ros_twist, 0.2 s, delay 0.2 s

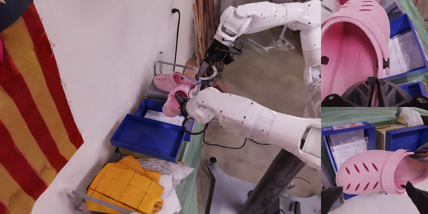R 515 -21 340, 36 37 -86, 6 91 41, 87. L 541 136 251, 38 -56 -74, -82 17 -55, 6. Camera 421 763 889, 24 -68 -70, -94 -33 0

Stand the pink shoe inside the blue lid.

right_twist: {linear: {x: -0.029, y: -0.049, z: 0.019}, angular: {x: 0.01, y: 0.01, z: 0.01}}
right_gripper: {position: 0.088}
left_twist: {linear: {x: 0.012, y: 0.009, z: -0.011}, angular: {x: -0.09, y: 0.04, z: 0.36}}
left_gripper: {position: 0.000}
